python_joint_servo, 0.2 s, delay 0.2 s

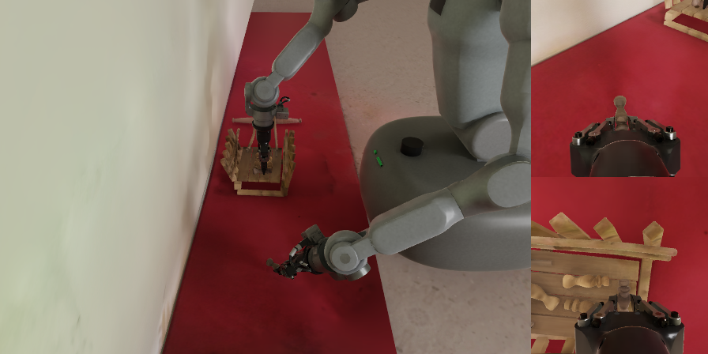R joints 6 71 -84 47 -48 41 -30, 528 -170 72, 0 0 -100, -8 100 0, 20. L joints 55 -64 -16 -55 1 3 39, 473 244 27, 50 -48 -72, -69 -73 1, 20. Camera 485 1060 920, 2 -81 -58, -100 -3 0
right.servo_j([0.103, 1.245, -1.469, 0.829, -0.839, 0.708, -0.521])
right.gripper.move(0.020)
left.servo_j([0.956, -1.109, -0.288, -0.964, 0.020, 0.048, 0.689])
left.gripper.move(0.020)

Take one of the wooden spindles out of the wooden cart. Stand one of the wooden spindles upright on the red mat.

right.servo_j([0.207, 1.179, -1.502, 0.993, -0.689, 0.666, -0.638])
right.gripper.move(0.000)
left.servo_j([0.999, -1.064, -0.230, -1.110, 0.152, 0.012, 0.604])
left.gripper.move(0.000)
